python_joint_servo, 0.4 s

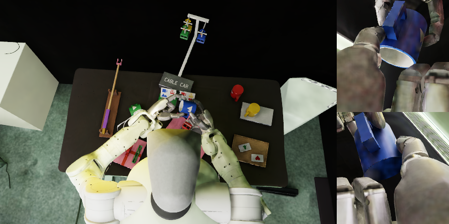R joints 6 -21 62 91 -51 7 26, 415 -68 228, 19 74 64, -93 -7 36, 56, tips -38 -64 203, -35 -130 203, -16 -76 100, 4 -80 92, 22 -87 79. L joints 33 -35 35 91 -73 -8 24, 420 -34 236, -13 -99 4, 98 -12 12, 56, tips -40 73 198, -39 141 198, -12 79 98, 5 80 91, 25 86 80. Camera 5 4 1310, 34 2 -94, 4 -100 -1
right.servo_j([0.108, -0.375, 1.078, 1.582, -0.890, 0.130, 0.446])
right.gripper.move(0.056)
right.move_thumb(-0.038, -0.064, 0.203)
right.move_index(-0.035, -0.130, 0.203)
right.move_middle(-0.016, -0.076, 0.100)
right.move_ring(0.004, -0.080, 0.092)
right.move_little(0.022, -0.087, 0.079)
left.servo_j([0.579, -0.611, 0.619, 1.594, -1.281, -0.138, 0.412])
left.gripper.move(0.056)
left.move_thumb(-0.040, 0.073, 0.198)
left.move_index(-0.039, 0.141, 0.198)
left.move_middle(-0.012, 0.079, 0.098)
left.move_ring(0.005, 0.080, 0.091)
left.move_little(0.025, 0.086, 0.080)

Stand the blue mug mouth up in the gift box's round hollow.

right.servo_j([0.106, -0.375, 1.079, 1.583, -0.891, 0.131, 0.445])
right.gripper.move(0.076)
right.move_thumb(-0.041, -0.055, 0.204)
right.move_index(-0.039, -0.138, 0.204)
right.move_middle(-0.015, -0.076, 0.100)
left.servo_j([0.579, -0.611, 0.619, 1.594, -1.282, -0.139, 0.411])
left.gripper.move(0.012)
